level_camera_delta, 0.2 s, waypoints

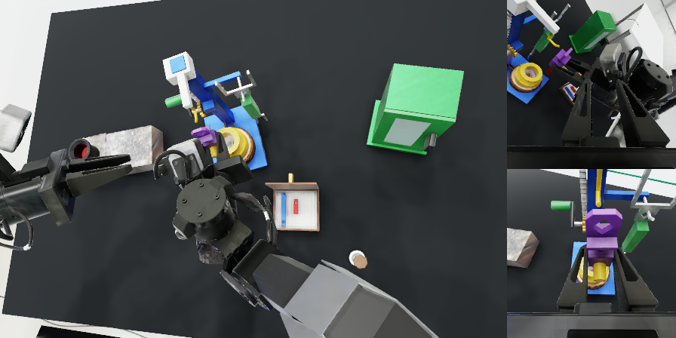R -191 501 145, -23 38 90, 97 -3 26, 24. L -261 371 82, 85 38 35, 52 -64 -57, 25. Camera 703, -23 96 18, 97 23 0

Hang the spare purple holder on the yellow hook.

R494499503500503504476 L500498500499500500501
